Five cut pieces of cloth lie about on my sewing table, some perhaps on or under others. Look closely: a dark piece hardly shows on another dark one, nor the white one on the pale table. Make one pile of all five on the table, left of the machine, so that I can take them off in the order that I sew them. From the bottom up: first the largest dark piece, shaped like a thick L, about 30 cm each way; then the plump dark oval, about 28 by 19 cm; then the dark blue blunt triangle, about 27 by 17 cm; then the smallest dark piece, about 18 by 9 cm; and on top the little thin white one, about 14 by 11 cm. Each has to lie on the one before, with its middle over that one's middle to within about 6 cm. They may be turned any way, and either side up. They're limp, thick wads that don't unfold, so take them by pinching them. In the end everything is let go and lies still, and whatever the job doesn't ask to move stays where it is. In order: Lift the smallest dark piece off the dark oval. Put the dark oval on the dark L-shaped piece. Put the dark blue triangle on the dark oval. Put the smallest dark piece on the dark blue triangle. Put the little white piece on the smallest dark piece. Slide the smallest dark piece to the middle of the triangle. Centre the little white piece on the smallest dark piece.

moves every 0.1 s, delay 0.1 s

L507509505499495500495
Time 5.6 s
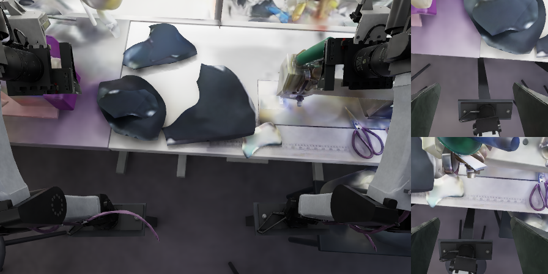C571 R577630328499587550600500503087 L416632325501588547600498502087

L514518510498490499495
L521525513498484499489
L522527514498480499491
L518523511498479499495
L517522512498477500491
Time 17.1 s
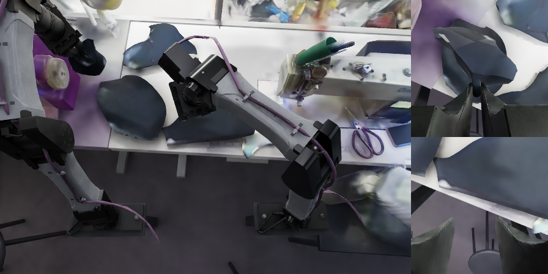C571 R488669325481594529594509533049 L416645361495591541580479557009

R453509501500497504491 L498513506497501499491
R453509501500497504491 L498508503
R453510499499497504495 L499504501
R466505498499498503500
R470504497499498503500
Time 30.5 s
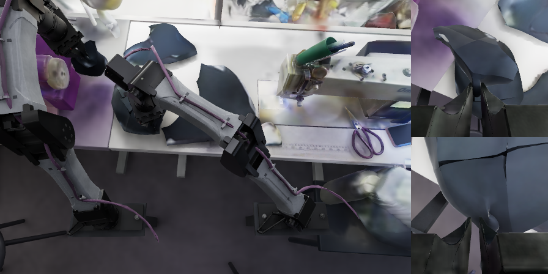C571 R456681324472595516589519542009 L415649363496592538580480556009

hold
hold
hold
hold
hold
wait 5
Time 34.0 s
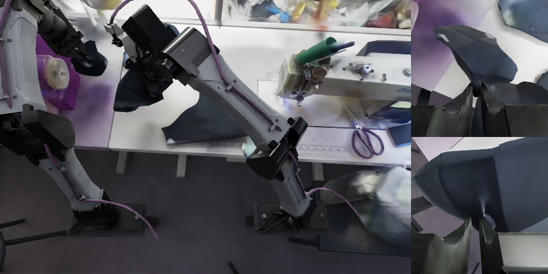C571 R463645334443578528558514580009 L415649363496592538580480556009

R520464513520478503491
R524479515518479499491
R529491517514481496491
R532504515508484494491
R533514512502486493491
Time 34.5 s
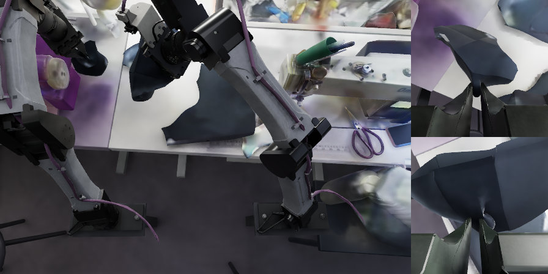C571 R474637342438573530541497591009 L415649363496592538580480556009

R532520509499487493491
R529522507498488494491
R527525506497489494491
R527525504497489495491
R517515500498491498491
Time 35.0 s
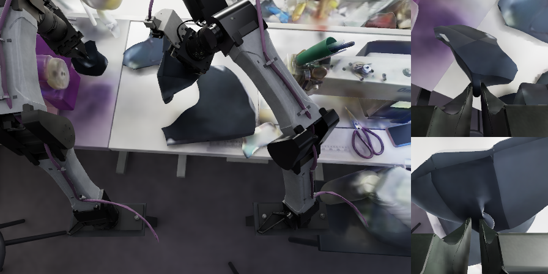C571 R488647348445581521531496595009 L415649363496592538580480556009

R518516500497491497491
R520517501497490497491
R525525504496490495491
R517522503496492496491
R517526503495491495491
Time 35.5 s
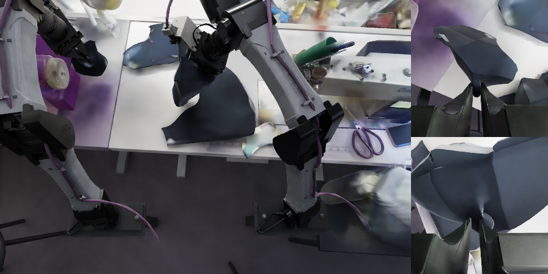C571 R499654351450585515525497597009 L415649363496592538580480556009

R518533505494491494491
R524540509493491493491
R517533506494493495491
R518535504493492494491
R521540504492492493491
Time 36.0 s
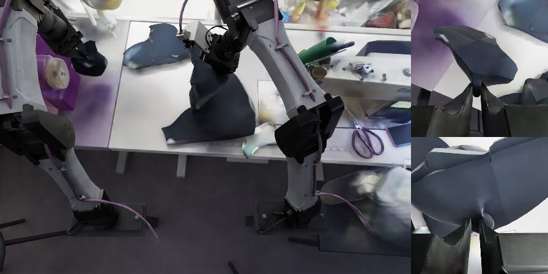C571 R508660354456589510518498598009 L415649363496592538580480556009

R526547507491492491491
R520539505492493493491
R521538504493493492491
R523537505493492492491
R529541507493492491491
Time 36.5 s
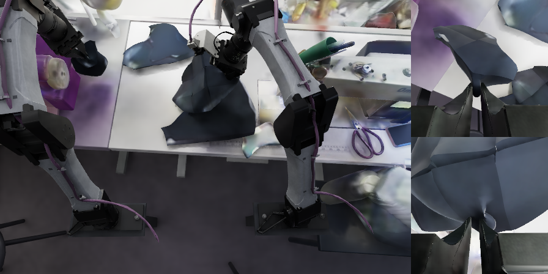C571 R517671358463593502512503599009 L415649363496592538580480556009

R522534506494494493491
R521533506495492493491
R521534505495491493491
R522537506496486494491
R523537506497482494491
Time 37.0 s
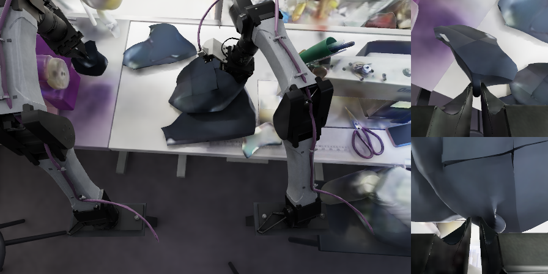C571 R526681361471596495505507600009 L415649363496592538580480556009

R520534504497480495491
R517535500496480496491
R513531498496485496491
R511528495495490496491
R509526493494494496520
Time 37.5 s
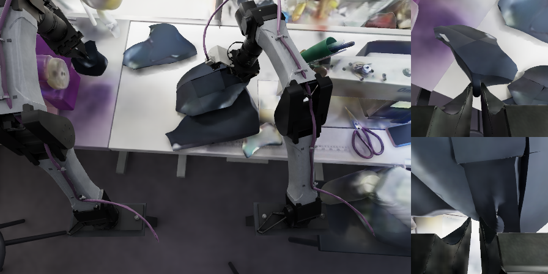C571 R530686364474596492487504599009 L415649363496592538580480556009

R508525492493496496520
R508524492493497496516
R505521493494498497500
R504516494495499498500
R502510496497500499500
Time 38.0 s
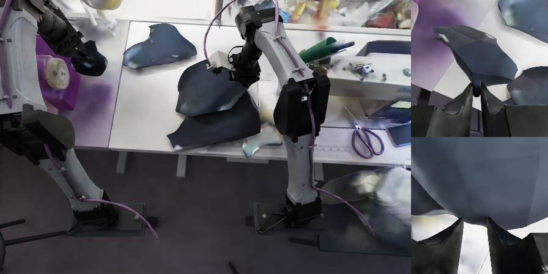C571 R532690363477597489483507598029 L415649363496592538580480556009

R501496497501500501500
R501483498504500503500
R502461500509500506509
R502441502515500509509
R500435505517500510509
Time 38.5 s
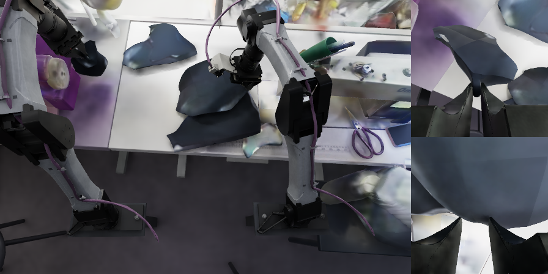C571 R534690362477597489483507598035 L415649363496592538580480556009

R497435506517500510500
R494453503512499508500
R494469502508499506500
R494475502506500505500
R494476502506500505500
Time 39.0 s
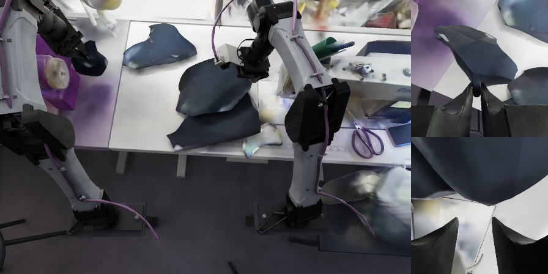C571 R536679363473596499483496598041 L415649363496592538580480556009

R494475502506500505500
R494475502506500505500
R495476502506500505500
R496480503506500504500
R497487503504500502500
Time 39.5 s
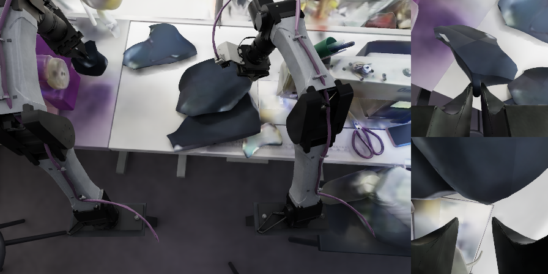C571 R535675363470595502483493598041 L415649363496592538580480556009

R499496502
hold
R500502500
R500503500
R500503500
R500502500
R500502500
R500502500
R500502500
R500502500
R500502500
R500502500
R501502500 L501509501498507502491
R500502500 L501518503495513504491
